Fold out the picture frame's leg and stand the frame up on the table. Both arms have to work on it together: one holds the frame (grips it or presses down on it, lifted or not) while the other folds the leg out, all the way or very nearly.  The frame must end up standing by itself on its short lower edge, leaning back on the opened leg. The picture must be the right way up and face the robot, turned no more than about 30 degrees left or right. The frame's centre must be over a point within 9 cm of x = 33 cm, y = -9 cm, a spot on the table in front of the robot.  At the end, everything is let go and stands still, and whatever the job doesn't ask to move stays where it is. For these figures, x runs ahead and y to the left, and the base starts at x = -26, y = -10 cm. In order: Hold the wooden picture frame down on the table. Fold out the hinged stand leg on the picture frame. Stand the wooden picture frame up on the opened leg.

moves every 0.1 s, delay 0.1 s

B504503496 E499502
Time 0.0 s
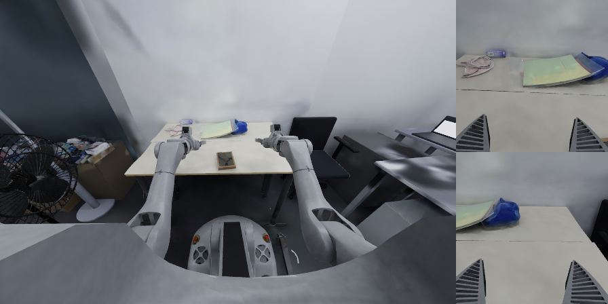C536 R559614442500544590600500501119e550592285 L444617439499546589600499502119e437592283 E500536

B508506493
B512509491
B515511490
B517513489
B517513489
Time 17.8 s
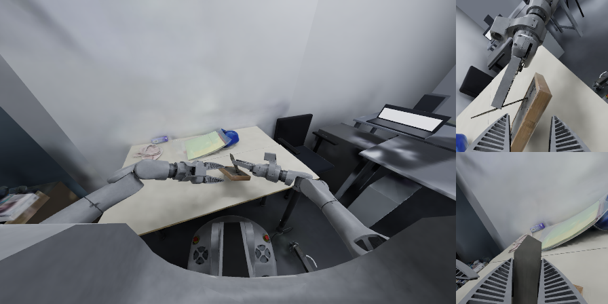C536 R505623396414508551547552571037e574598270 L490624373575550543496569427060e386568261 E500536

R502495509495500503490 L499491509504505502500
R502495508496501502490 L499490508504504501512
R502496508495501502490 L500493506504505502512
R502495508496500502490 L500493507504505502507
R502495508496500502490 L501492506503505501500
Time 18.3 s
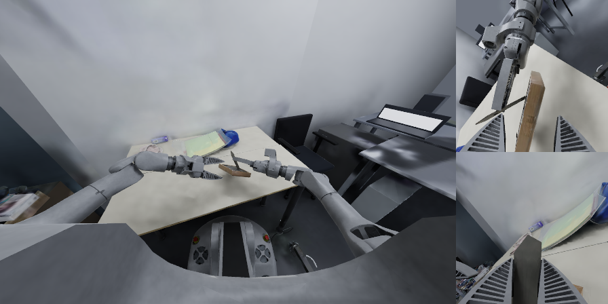C536 R506622400414511550545561565037e574596275 L489621377577550539486573433074e387566268 E500536

R502495507496500503490 L501492506503505501500
R502495507496501503490 L501491507504505501500
R501496506497501502490 L501493505503504501500
R500497504 L501495503
R501497502 L501496501
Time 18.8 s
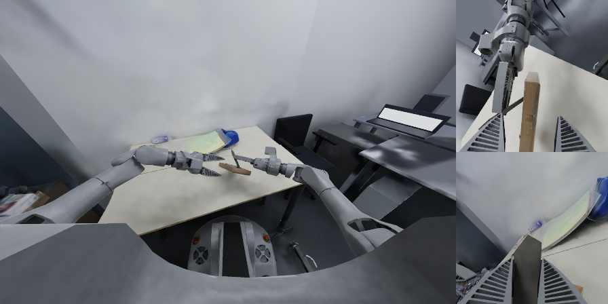C536 R507621402414511549543567561037e574595279 L489619379578551535480575437075e388565273 E500536

R501498502 L501497500
R501498502 L501498499
R500498501 L501497499
L501498500
hold
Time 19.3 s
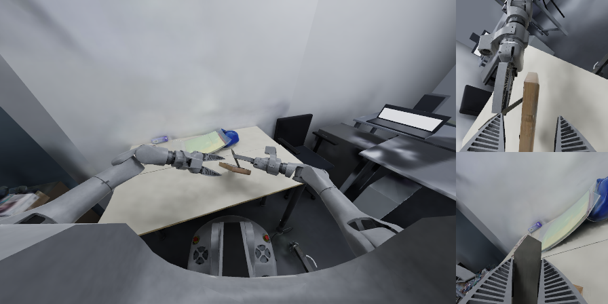C536 R507620403414511550543567560037e574595279 L489619379579551535480575437075e388565273 E500536

hold
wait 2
L511506505501500500492
L519511508501500500492
L519512510
L510506508
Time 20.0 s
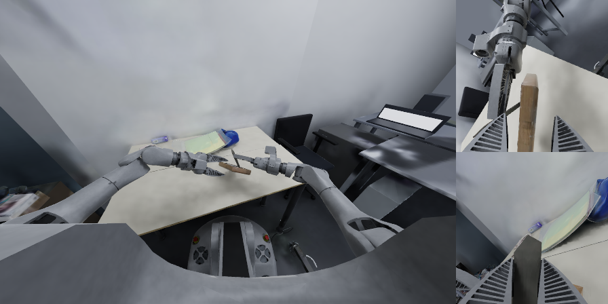C536 R507620403414511550543567560037e574595279 L494622381579551535479576438066e391567275 E500536

L508505507
L509507506
L509507506
L507506506
L505505505
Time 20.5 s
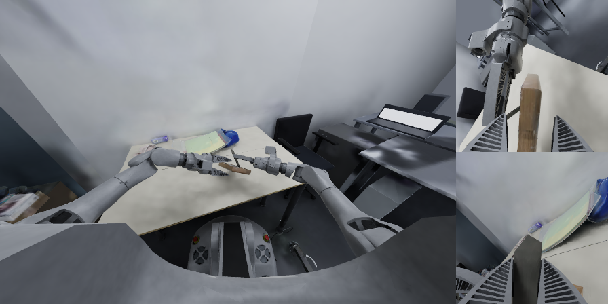C536 R507620403414511550543567560037e574595279 L498625383579550535479576438066e394570279 E500536

L504504504
L504505504
L504505504
L504505504
L503504503
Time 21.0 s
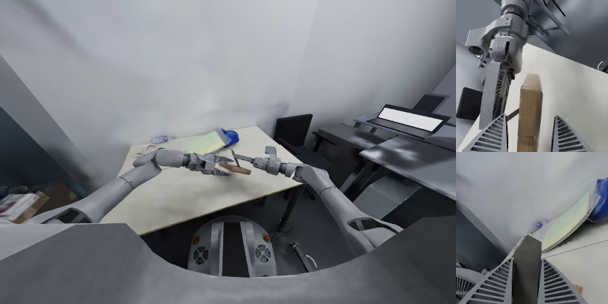C536 R507620403414511550543567560037e574595279 L501626385579550535479576438066e396571280 E500536

L501502502500500500460
L499502502500500500460
L499502501500500500460
L500502500500500500468
L500502500500500500469
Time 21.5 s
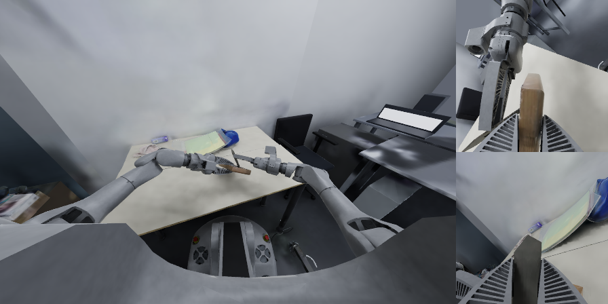C536 R507620403414511550543567560037e574595279 L502626385579550535479576438032e397571281 E500536

L500502500500500500469
hold
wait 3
R500500500500500500529
R500500500500500500529
R500500500500500500526
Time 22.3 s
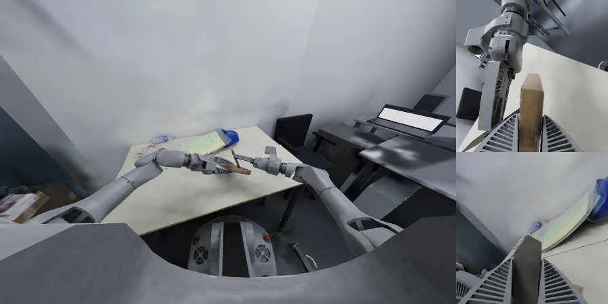C536 R507620403414511550543567560060e574595279 L501628385579550535479576438032e397571281 E500536

R500501500500500500505 L500497501
L500497501
L500497501
L500497501
R514499494500500499500 L500498501
R527497487500500498500
R529499484500500497500
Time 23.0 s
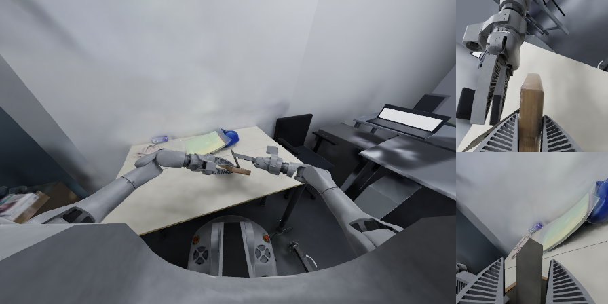C536 R510619402414511550544566561064e576595278 L502627385579550535479576438032e397571281 E500536

R529500485501500494500 L500496501495498497490
R533498487501500491500 L500494502490497494490
R531497490501500491500 L499496504490496494490
R531498493502500488500 L498496505488495492490
R534497496503500484500 L499496504485495491490
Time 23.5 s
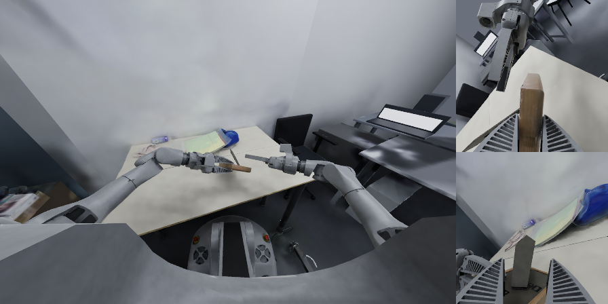C536 R527615396416520551552557563064e587593272 L501624386583547532490567427032e398572282 E500536

R523500498502500489500 L499499503491497495490
R520500500502501489500 L499498504491497495490
R524500502503501485500 L498497504486495492490
R527496504504501482500 L498497505484494490490
R526497505504501482500 L499499504484494490490
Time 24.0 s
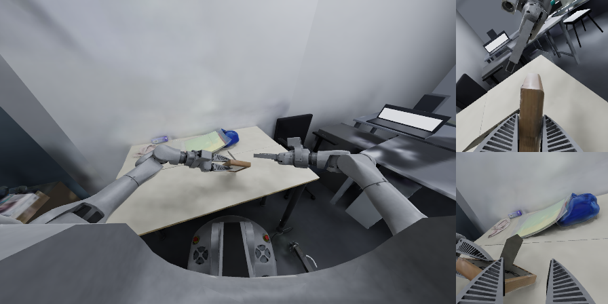C536 R539613398424536554565539566064e595589271 L501622388587541528505549413032e400573284 E500536

R515499503502501489500 L498500504484495491490
R506500502500500496500 L498500504484495491490
R503501501 L498500504484494491490
R502501501 L499502503483494490490e502498505
R501502500 L499504502483495490490e502497507
